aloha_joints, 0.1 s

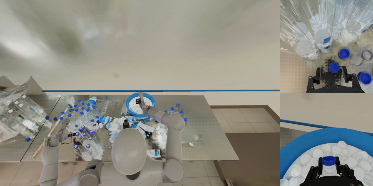R joints 97 13 -131 -61 127 -6 -19, 730 -40 107, 86 27 -43, 30 -96 0, 28. L joints 37 62 -47 -96 -45 60 -30, 361 576 58, 57 1 -82, 2 -100 0, 50. Camera -119 -23 1115, 69 -3 -72, -2 -100 2
[0.653, 1.087, -0.819, -1.684, -0.786, 1.045, -0.516, 0.70, 1.691, 0.225, -2.278, -1.067, 2.222, -0.105, -0.326, 0.40]

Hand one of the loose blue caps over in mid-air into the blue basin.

[0.644, 1.084, -0.798, -1.680, -0.790, 1.035, -0.503, 0.65, 1.691, 0.225, -2.278, -1.067, 2.222, -0.105, -0.326, 0.71]
